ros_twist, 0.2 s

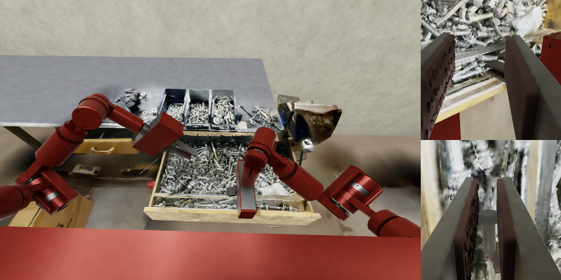R 325 -98 -96, 0 -1 -100, 100 -2 0, 8. L 433 80 55, -2 -71 -71, -1 -71 71, 24. Base. Head 0 52. Camera 113 2 549, 61 2 -79, 3 -100 -1

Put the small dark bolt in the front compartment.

right_twist: {linear: {x: -0.001, y: 0.002, z: -0.019}, angular: {x: 0.00, y: 0.00, z: 0.00}}
right_gripper: {position: 0.000}
left_twist: {linear: {x: 0.000, y: 0.000, z: 0.000}, angular: {x: 0.00, y: 0.00, z: 0.00}}
left_gripper: {position: 0.022}
cmd_vel: {linear: {x: 0.000, y: 0.000}, angular: {z: 0.00}}
head: {pan: 0.00, tilt: 0.00}
